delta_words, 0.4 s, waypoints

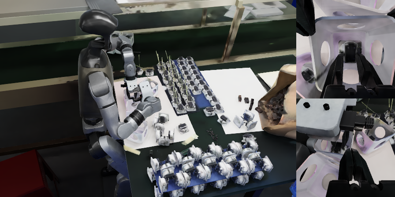R -30 850 916, -33 45 83, 92 -2 38, 0. L -77 901 951, 6 95 -30, -98 0 -20, 22. Camera 933, 0 69 73, 100 -1 0

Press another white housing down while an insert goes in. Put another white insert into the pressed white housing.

R left 2 down 7 near 3 tipnear 2 tipleft 1 L down 5 near 2 cw 1 close 13
